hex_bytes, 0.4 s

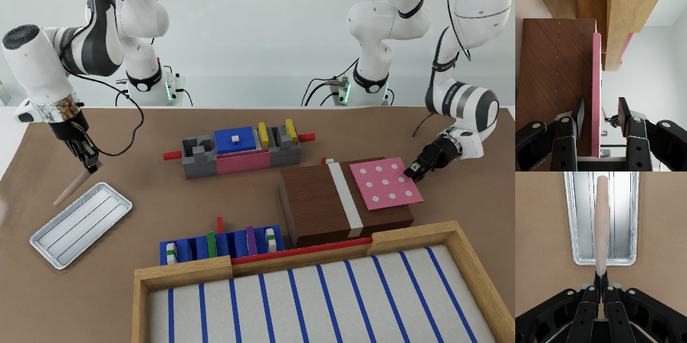R -419 719 557, 6 99 -16, -77 15 63, 5. L 388 753 553, -81 1 -59, -1 -100 -1, 40. Camera 860, 0 80 60, 100 0 0

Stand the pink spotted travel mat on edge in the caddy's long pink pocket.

8AD84AA8B6F69417A4FF980A7E78097FE7F28018AB
